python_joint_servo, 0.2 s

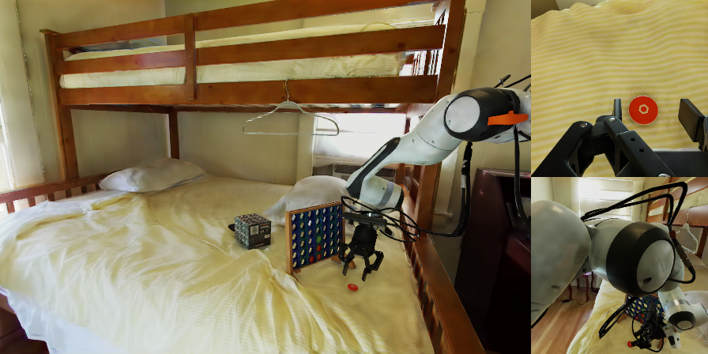R joints -28 46 0 -96 35 104 34, 524 -127 52, -17 73 -67, 98 16 -7, 58. Camera 181 592 522, 71 -67 -21, -68 -73 2
arm.servo_j([-0.492, 0.797, -0.007, -1.674, 0.605, 1.810, 0.590])
arm.gripper.move(0.058)

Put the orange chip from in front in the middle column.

arm.servo_j([-0.493, 0.800, 0.000, -1.708, 0.627, 1.851, 0.535])
arm.gripper.move(0.057)
